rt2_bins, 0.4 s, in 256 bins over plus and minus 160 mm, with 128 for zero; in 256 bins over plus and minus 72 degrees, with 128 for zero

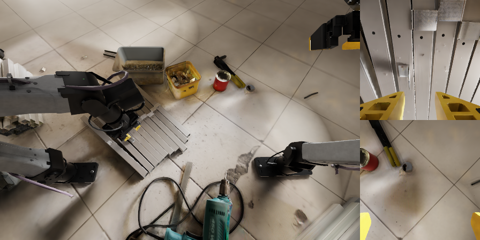R 272 -438 311, 49 1 -87, 2 -100 -1, 94. L 126 165 80, 4 -9 -100, 72 -69 9, 27. Camera -82 -4 559, 47 -2 -88, -3 -100 1

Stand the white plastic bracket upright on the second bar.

0 128 128 128 128 128 128 0 124 131 118 132 130 128 185
